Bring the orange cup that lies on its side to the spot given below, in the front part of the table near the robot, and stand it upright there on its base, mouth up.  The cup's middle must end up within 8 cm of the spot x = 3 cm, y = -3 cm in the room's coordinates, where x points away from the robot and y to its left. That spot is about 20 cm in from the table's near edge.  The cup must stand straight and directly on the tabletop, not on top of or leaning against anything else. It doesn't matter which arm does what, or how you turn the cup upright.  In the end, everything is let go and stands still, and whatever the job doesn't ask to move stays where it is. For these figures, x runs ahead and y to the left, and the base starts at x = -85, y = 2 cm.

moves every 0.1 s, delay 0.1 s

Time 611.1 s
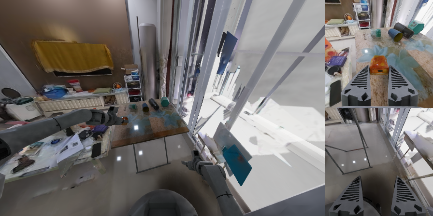C534 R566711355500585553600499501119e556609234 L419645409507572569600495495068e388546278 E500533

L500497502
L501497502
L502498502
L501498502
L501497502
L501497502
L501498502
L502498502
L502498502
L501497502
L501497502
L502498502
L502498502
L501498502
L501497502
L501497502
L502498502
L502498502
L501498502
L501498502
L501497502
L502497502
L503498506502500500500e501503501
L506498517506499500500e504510504
L510499530510499499500e509520508
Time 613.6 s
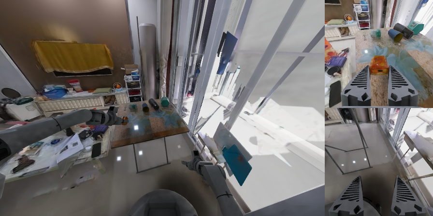C534 R566711355500585553600499501119e556609234 L419644412507570571600495495068e389549279 E500533

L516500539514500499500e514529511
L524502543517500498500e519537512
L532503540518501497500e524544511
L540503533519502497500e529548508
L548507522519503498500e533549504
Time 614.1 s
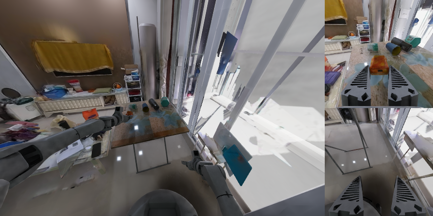C534 R566711355500585553600499501119e556609234 L428643432507546589600497494068e398565283 E500533

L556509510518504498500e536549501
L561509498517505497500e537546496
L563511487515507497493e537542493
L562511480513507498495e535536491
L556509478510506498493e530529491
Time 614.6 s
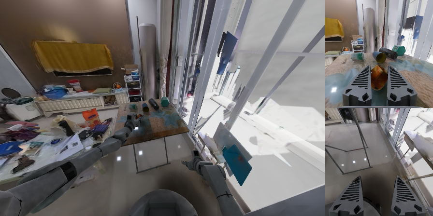C534 R566711355500585553600499501119e556609234 L455646432516519597599499484057e413584283 E500533

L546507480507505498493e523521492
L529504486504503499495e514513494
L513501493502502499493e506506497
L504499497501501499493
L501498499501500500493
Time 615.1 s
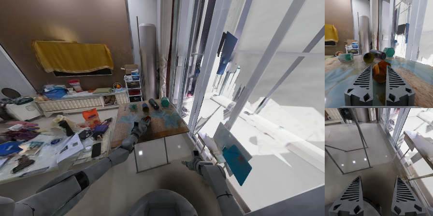C534 R566711355500585553600499501119e556609234 L467649427521512597598499479044e421591280 E500533

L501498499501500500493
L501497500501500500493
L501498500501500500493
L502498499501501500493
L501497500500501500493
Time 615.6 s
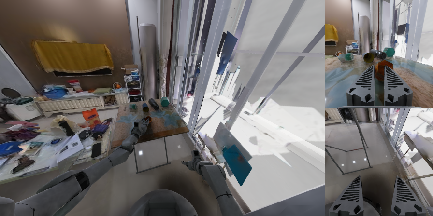C534 R566711355500585553600499501119e556609234 L467649427521512597598499479030e421592280 E500533

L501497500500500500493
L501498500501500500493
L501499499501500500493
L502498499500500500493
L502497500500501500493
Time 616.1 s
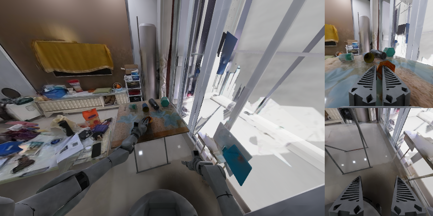C534 R566711355500585553600499501119e556609234 L467648427521512597598499479016e421592280 E500533

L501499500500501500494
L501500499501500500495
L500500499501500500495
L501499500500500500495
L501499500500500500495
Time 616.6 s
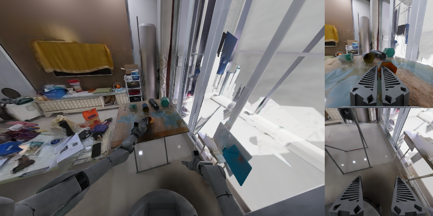C534 R566711355500585553600499501119e556609234 L467648427521512597598499479010e421592280 E500533

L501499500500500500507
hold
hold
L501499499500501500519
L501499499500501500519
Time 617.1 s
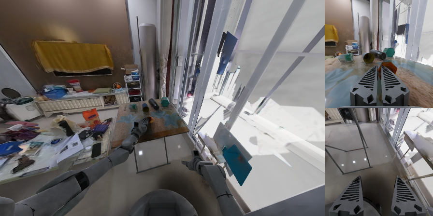C534 R566711355500585553600499501119e556609234 L468648427521512597598499479016e421592280 E500533

L501500500500500500513
hold
hold
hold
hold
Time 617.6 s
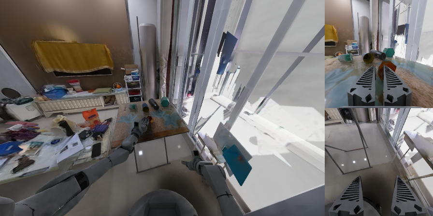C534 R566711355500585553600499501119e556609234 L468648427521512597598499479028e420591280 E500533

L499497497
L498493495
L498490493
L498490492
L497489491
L496488490
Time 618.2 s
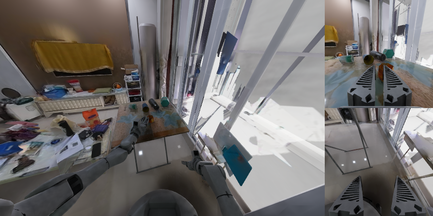C534 R566711355500585553600499501119e556609234 L467643424521512597598499479028e415590276 E500533

L495482486500500500508
L495477482500500500508
L494470476500501500540
L493466472500501500540
L496479481500501500540
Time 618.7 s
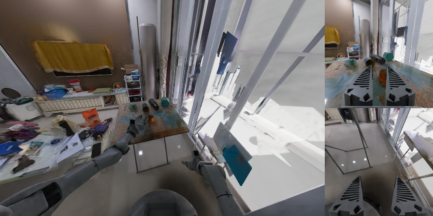C534 R566711355500585553600499501119e556609234 L464629415521511597598498479068e406587269 E500533

L500496491499501501530
L500502498499500500520
L501500499500500500508
hold
hold
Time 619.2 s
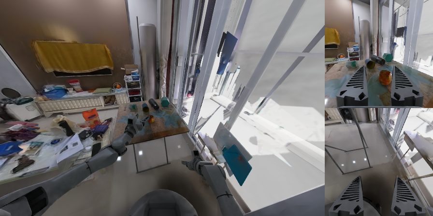C534 R566711355500585553600499501119e556609234 L464629413521512597598499479097e402584266 E500533

hold
hold
hold
hold
hold
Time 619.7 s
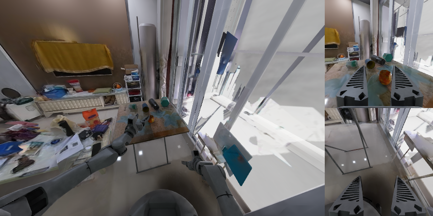C534 R566711355500585553600499501119e556609234 L464629413521512597598499479097e402584266 E500533

hold
hold
hold
hold
hold
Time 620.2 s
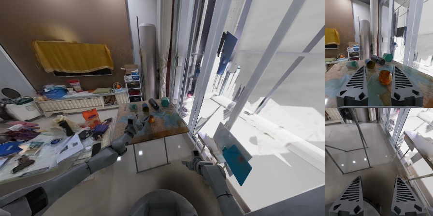C534 R566711355500585553600499501119e556609234 L464629413521512597598499479097e402584266 E500533

done
